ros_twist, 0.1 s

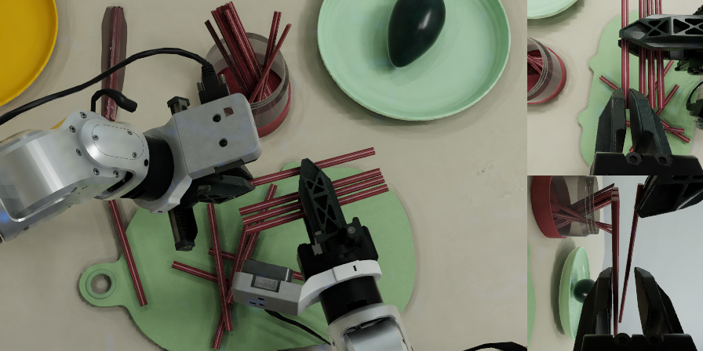R 304 -47 105, 96 29 -1, 1 1 100, 18. L 293 9 120, 17 -64 -75, -97 -25 -1, 6. Camera 26 -20 833, 36 2 -93, 0 -100 -2

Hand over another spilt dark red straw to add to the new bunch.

right_twist: {linear: {x: 0.000, y: 0.000, z: 0.000}, angular: {x: 0.00, y: 0.00, z: 0.00}}
right_gripper: {position: 0.018}
left_twist: {linear: {x: 0.006, y: -0.001, z: 0.006}, angular: {x: 0.00, y: 0.00, z: 0.00}}
left_gripper: {position: 0.000}
